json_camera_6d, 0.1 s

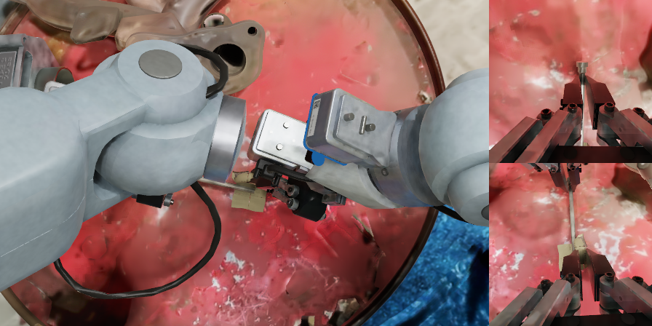R 12 15 681, -51 9 85, 25 -94 24, 9. L -88 8 719, -9 13 99, 23 -96 15, 7. Camera 701, -15 -29 -94
{"right": {"position": [0.012, 0.015, 0.681], "rotation": [-0.821, -0.337, -0.461, 0.248, -0.938, 0.244], "gripper": 0.009}, "left": {"position": [-0.088, 0.008, 0.719], "rotation": [-0.970, -0.238, -0.056, 0.228, -0.963, 0.145], "gripper": 0.007}}

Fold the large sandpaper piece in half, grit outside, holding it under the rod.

{"right": {"position": [0.013, 0.025, 0.684], "rotation": [-0.810, -0.341, -0.476, 0.249, -0.936, 0.247], "gripper": 0.000}, "left": {"position": [-0.088, 0.008, 0.719], "rotation": [-0.970, -0.238, -0.058, 0.227, -0.963, 0.147], "gripper": 0.000}}
